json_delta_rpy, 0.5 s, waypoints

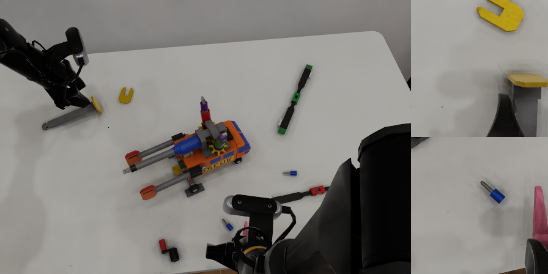R 175 -66 62, 42 -3 -91, -22 -97 -7, 10. L 545 240 75, 12 -41 -91, -97 -26 -1, 44. Camera 19 24 718, 51 -6 -86, -11 -99 0

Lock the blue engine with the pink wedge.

{"right": {"position": {"x": -18.6, "y": 86.4, "z": 27.3}, "rotation": {"roll": 17.5, "pitch": 9.0, "yaw": 22.1}, "grip": 0.00}, "left": {"rotation": {"roll": 0.1, "pitch": 0.0, "yaw": 0.0}, "grip": 0.45}}
